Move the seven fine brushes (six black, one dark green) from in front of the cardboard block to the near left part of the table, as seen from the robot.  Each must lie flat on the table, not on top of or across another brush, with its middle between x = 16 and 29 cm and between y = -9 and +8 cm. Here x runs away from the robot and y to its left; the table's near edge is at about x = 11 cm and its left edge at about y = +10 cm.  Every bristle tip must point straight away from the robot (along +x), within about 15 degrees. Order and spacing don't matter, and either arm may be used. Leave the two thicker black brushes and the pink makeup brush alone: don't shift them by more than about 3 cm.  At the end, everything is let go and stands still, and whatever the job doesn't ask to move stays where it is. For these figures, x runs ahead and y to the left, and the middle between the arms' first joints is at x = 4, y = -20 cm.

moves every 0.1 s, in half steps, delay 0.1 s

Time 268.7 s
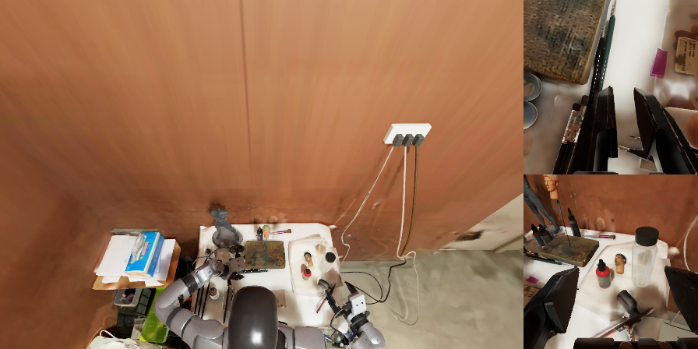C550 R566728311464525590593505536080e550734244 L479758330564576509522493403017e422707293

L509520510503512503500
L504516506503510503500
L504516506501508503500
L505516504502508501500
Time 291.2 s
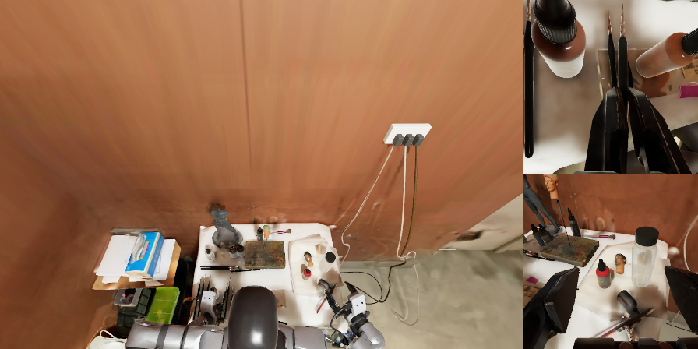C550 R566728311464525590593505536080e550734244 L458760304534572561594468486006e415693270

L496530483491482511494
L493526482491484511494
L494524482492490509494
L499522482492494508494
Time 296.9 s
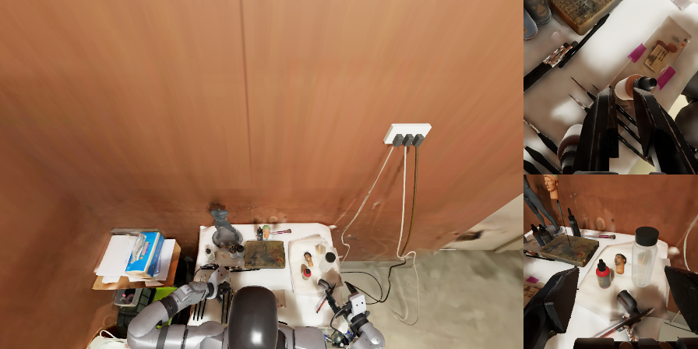C550 R566728311464525590593505536080e550734244 L467746317560575529563478425016e416687273

L497522518501518509500
L498524519502518510500
L503524523505520509500
L500524522505518509500
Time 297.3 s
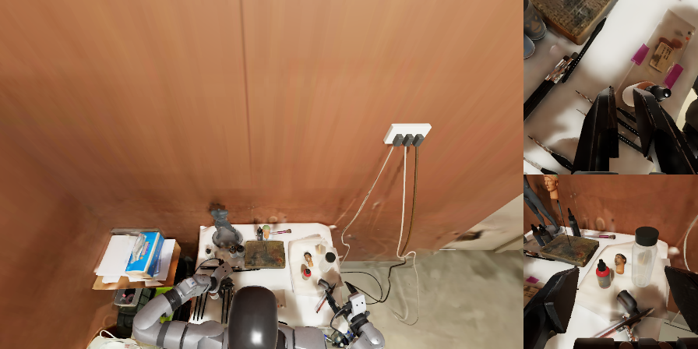C550 R566728311464525590593505536080e550734244 L469749321561576523553482417016e416693278

L501526522503518508500
L504528521503518508500
L504530521503520508500
L501530518503518508500
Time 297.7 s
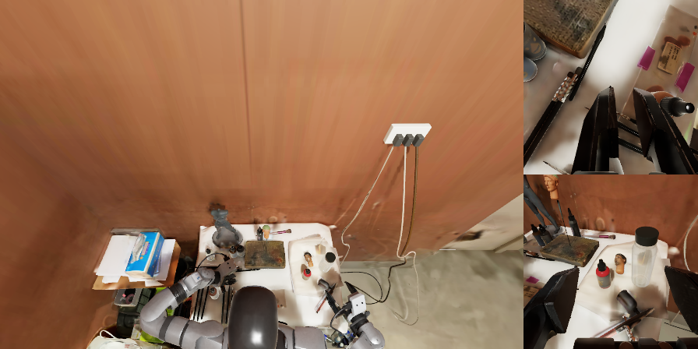C550 R566728311464525590593505536080e550734244 L472751325563576519543487411016e417699283

L499524513501514507500
L501524513501512507500
L504526515504516506500
L507530518504518506500
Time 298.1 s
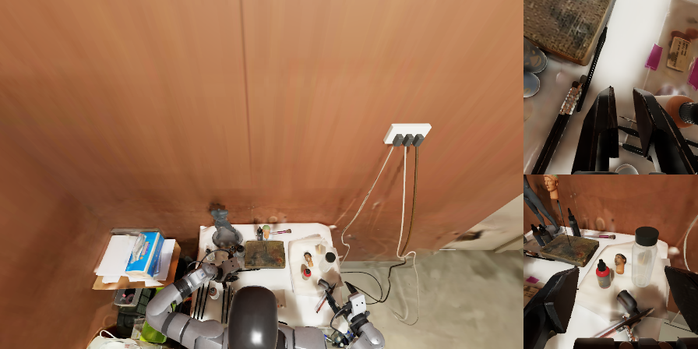C550 R566728311464525590593505536080e550734244 L474754328562577515534490407016e419702288

L505530519506518507500
L500522511504512506500
L498520510505510504500
L502520510507510505500
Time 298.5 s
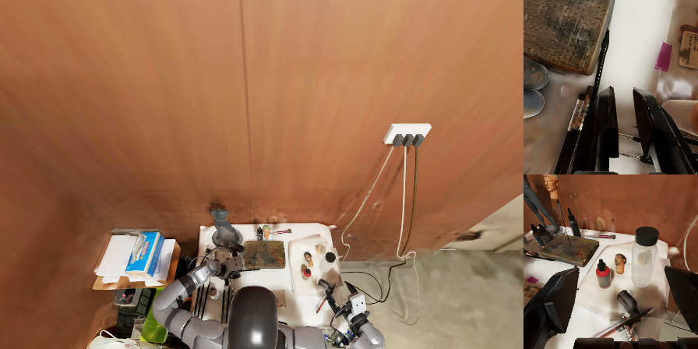C550 R566728311464525590593505536080e550734244 L476757331562577511526494404016e421706291

L505522513507512503500
L505522513507514505500
L501518509505510504500
L501518507505508504500
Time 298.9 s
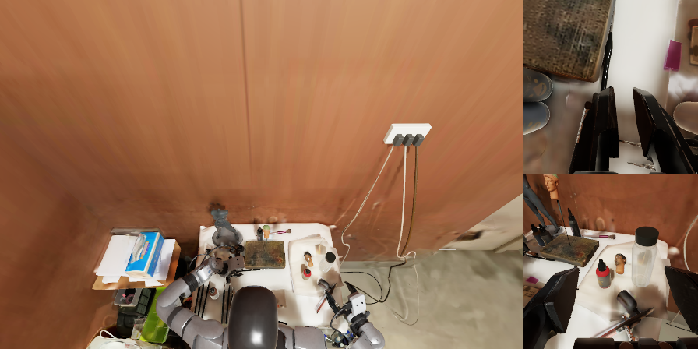C550 R566728311464525590593505536080e550734244 L477760333562577511519498402016e423707293

L500518504505506504500
L503518503506508502500
L500518504505506504500
L500518504505506504500
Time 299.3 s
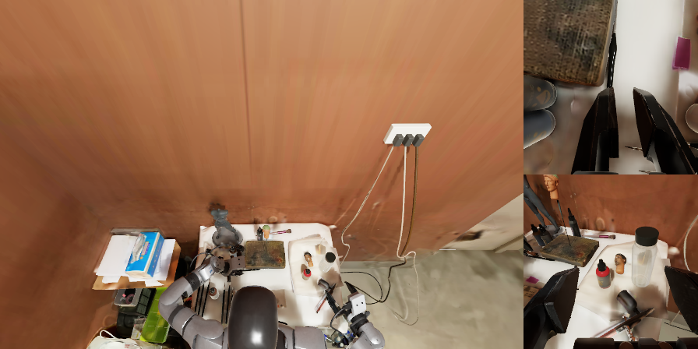C550 R566728311464525590593505536080e550734244 L478761335562577511515502401016e424709294

L500516500
L500514500501504503500
L499514497
L500516500502504501500
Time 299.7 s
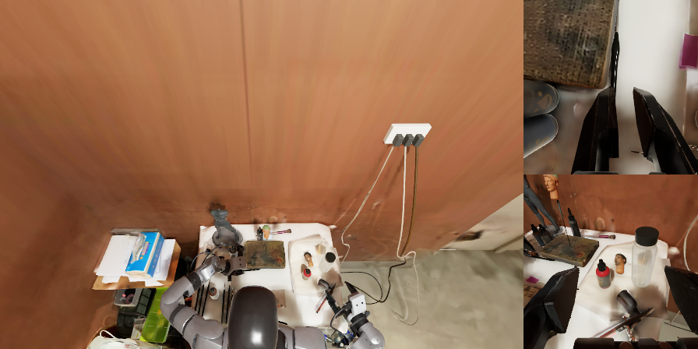C550 R566728311464525590593505536080e550734244 L479763336562578512513504401016e425710295

L498516499
L499518497
L500518496501502503500
L500518496
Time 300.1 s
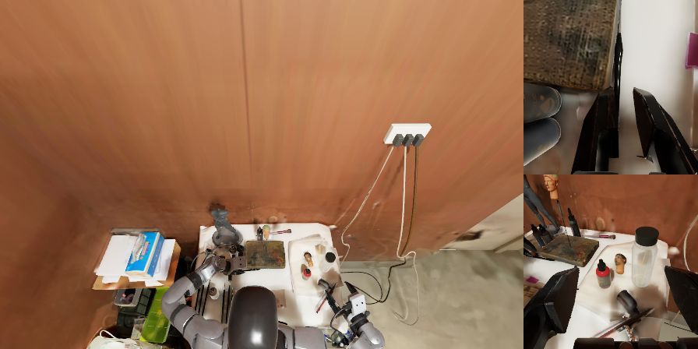C550 R566728311464525590593505536080e550734244 L479764337562577512511506401016e425711296

L498516495
L496518494
L497518492
L497520492
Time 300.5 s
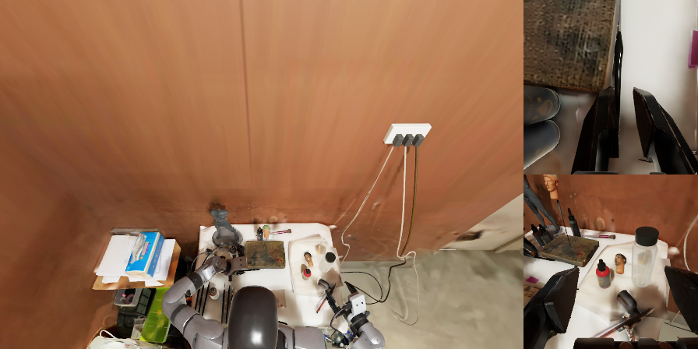C550 R566728311464525590593505536080e550734244 L480765337562577512511507401016e426711296

L497520492
L496518494
L496514494
L499512493
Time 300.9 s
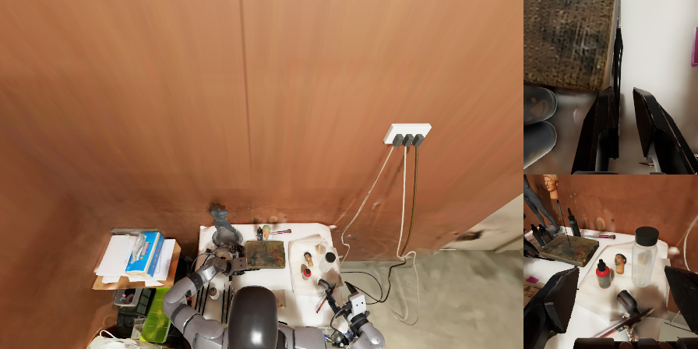C550 R566728311464525590593505536080e550734244 L480766337562577512511507401016e426712296

L499512493
L497512492
L497512492
L497510492
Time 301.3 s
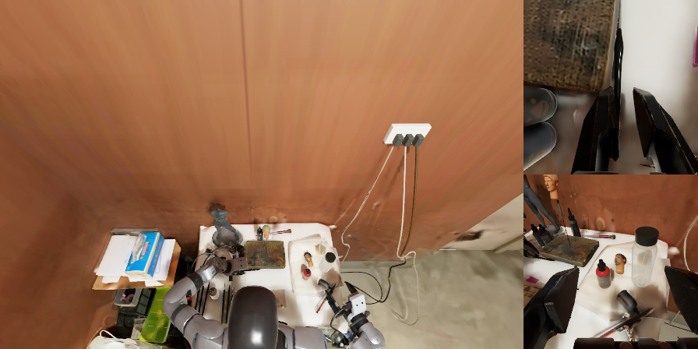C550 R566728311464525590593505536080e550734244 L480766337562577512511507401016e426712296

L497510492
L497510492
L497510492
L497510492
L497510492
L497510492
L496510494
L498506495
L499504497
hold
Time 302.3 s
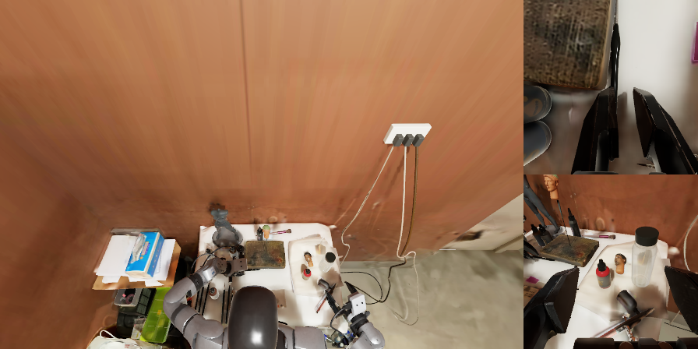C550 R566728311464525590593505536080e550734244 L479767336562578512511506401016e426712296

hold
L497502503504502502500
L495504507508504501500
L495502507506504501500
L496504505
L497506501
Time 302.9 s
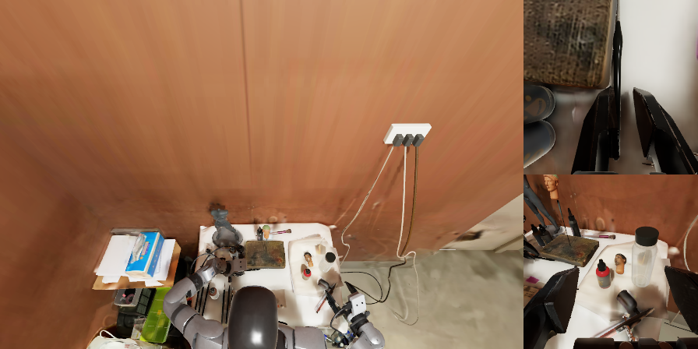C550 R566728311464525590593505536080e550734244 L479768337562578513509510401016e426713296

L500510500
L501510498
L501510498
L499508497
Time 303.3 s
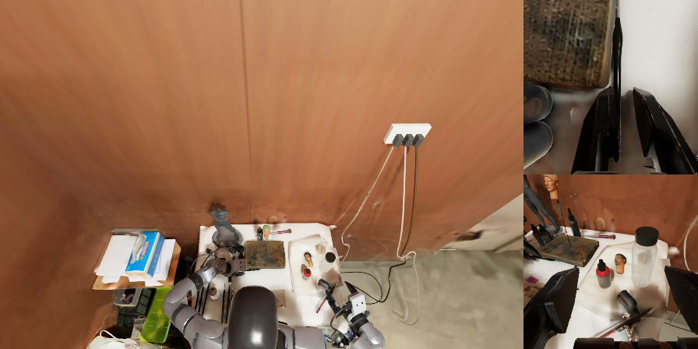C550 R566728311464525590593505536080e550734244 L479769337562578513509510401016e427713296

L501508498
L500506496
L501506494496500500500
L499504493491500501500
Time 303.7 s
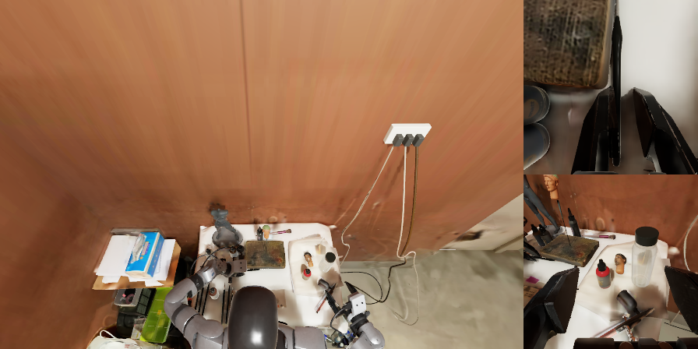C550 R566728311464525590593505536080e550734244 L479770337562577513508510401016e427714296

L498504490487500501500
L498504488487500501500
L498504490485498500500
L498504490485498500500
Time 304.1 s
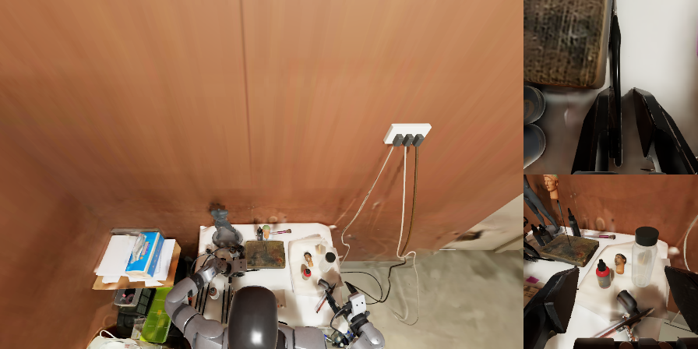C550 R566728311464525590593505536080e550734244 L479770336562578509508506400016e427714296

L499508493487498499500
L496510494489498500500
L495512496491498501500
L495512496493498501500
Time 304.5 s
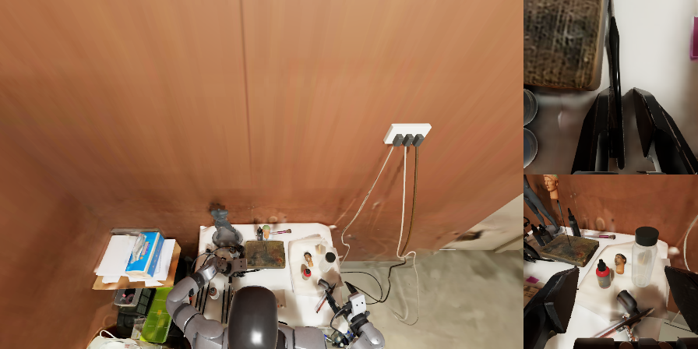C550 R566728311464525590593505536080e550734244 L480770335563577505508500400016e428714297

L495510496495498502500
L494510493495498502500
L494510493494498504500
L494510493496498505500
L494510493
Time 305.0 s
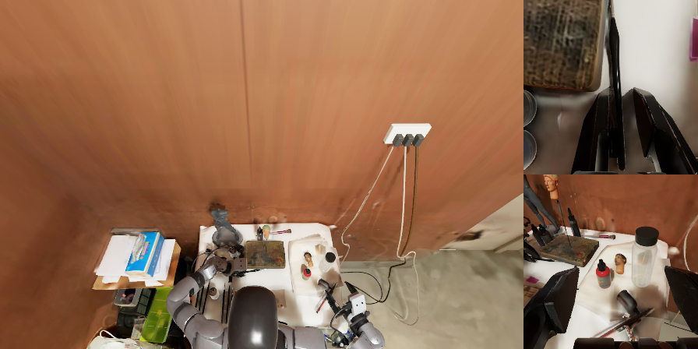C550 R566728311464525590593505536080e550734244 L480770335564577504507499400016e428714297

L494510493
L494510493
L493510495
L494510493495498502484
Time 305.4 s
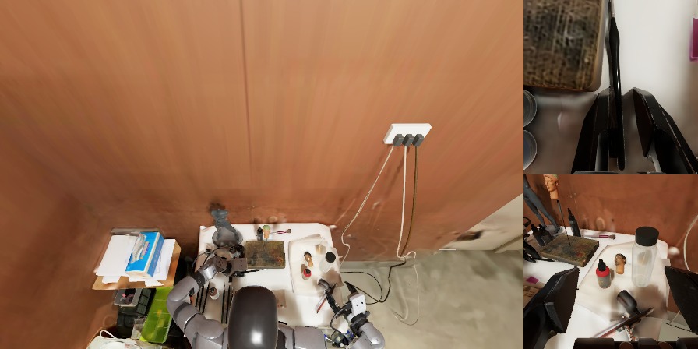C550 R566728311464525590593505536080e550734244 L480770335563577504508499400016e428714297

L494510493495498502484
L493510497497498503493
L492510499
L493510497
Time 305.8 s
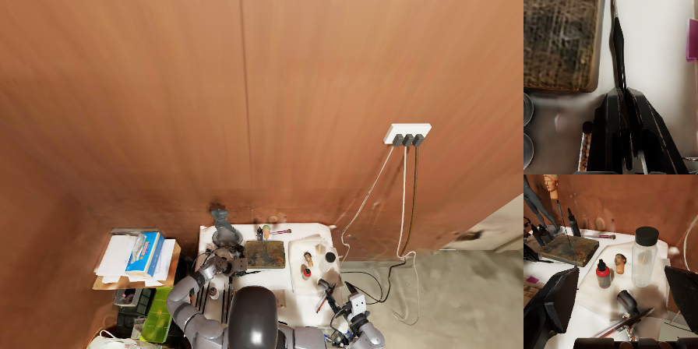C550 R566728311464525590593505536080e550734244 L480770335564577503507498400005e428714297

L493510497
L493500497
L492488499
L493476497
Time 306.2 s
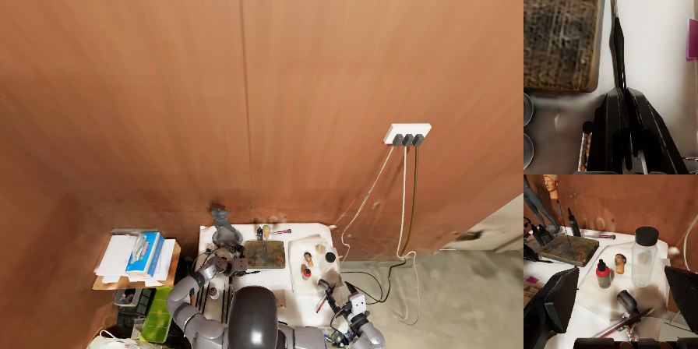C550 R566728311464525590593505536080e550734244 L479770335563578503507498400005e428714297

L497464497
L505470498
L504482500
L504490502
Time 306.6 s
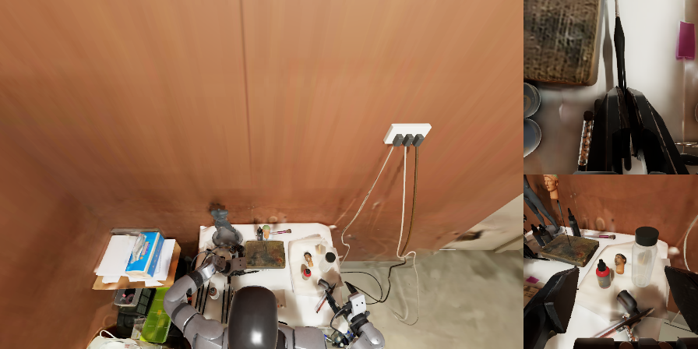C550 R566728311464525590593505536080e550734244 L478767334561579502508497400005e427711297

L502490505
L502490505
L502492505
L502492505
L501492507
L501492507
L501492507
L501492507
L501492507
L502492505
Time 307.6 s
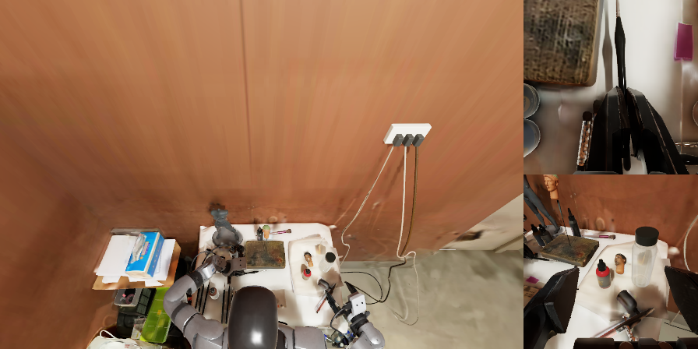C550 R566728311464525590593505536080e550734244 L479766334561579502508497400005e427711297

L501494503
hold
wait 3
L495478487496490498496
L489458474490478498496
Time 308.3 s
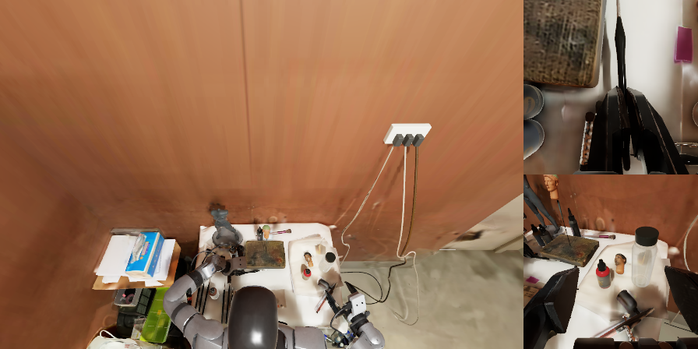C550 R566728311464525590593505536080e550734244 L478765334562578503509497400005e426710296

L489450465486466498496
L498456460484462496496
L495464461484458496496
L494468463484456496496
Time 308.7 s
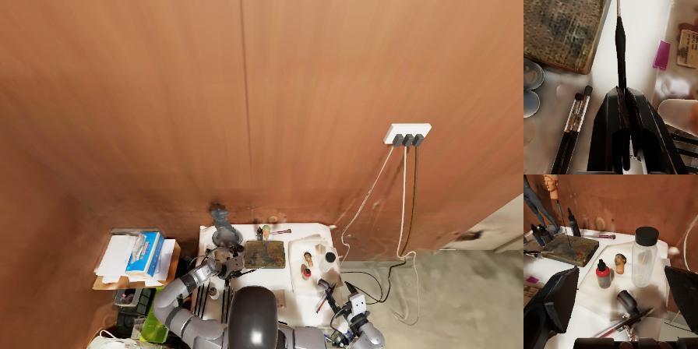C550 R566728311464525590593505536080e550734244 L476757330562578511529491405005e421704291

L490474463484456496496
L488476462485456494496
L483482464488462493496
L485486468490466493496
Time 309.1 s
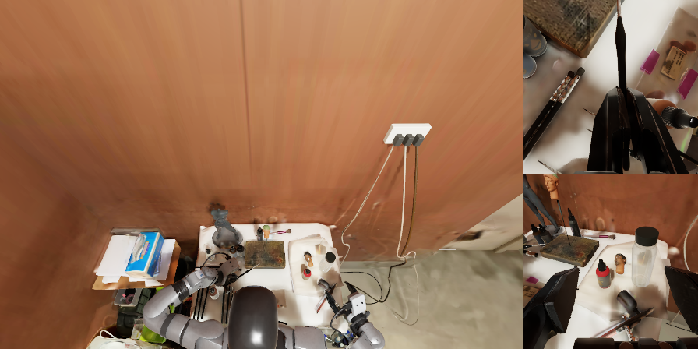C550 R566728311464525590593505536080e550734244 L473751325559578522553484417004e418698285

L486488472492470492496
L493494480493480495496
L489500480493482495496
L486502477493480495496
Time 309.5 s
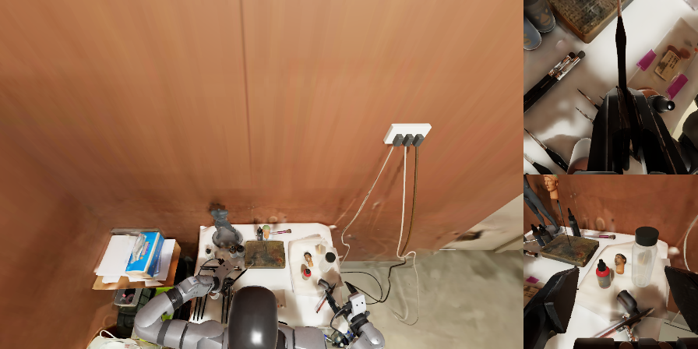C550 R566728311464525590593505536080e550734244 L470749321557577529565480427004e416693278

L479504472492476494496
L483504469492478494496
L485508468492478494496
L484510465492478494496
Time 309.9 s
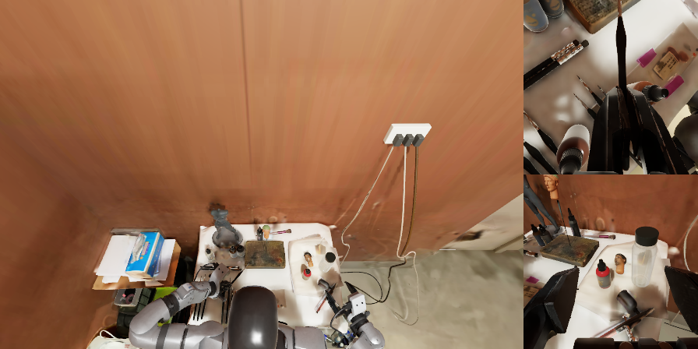C550 R566728311464525590593505536080e550734244 L466748318554576535573477436004e416688273

L485514463492478492496
L483514462492478492496
L487514469493482495496
L487516469494484498496
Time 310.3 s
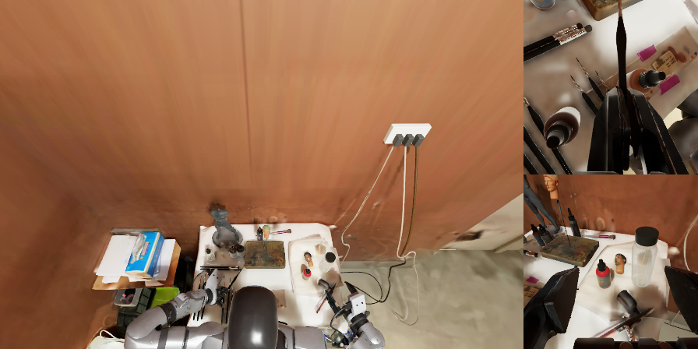C550 R566728311464525590593505536080e550734244 L464748314553575540580473446004e417683269

L487520464493484497496
L484524461493480497496
L484524461493480497496
L486522461493480497496
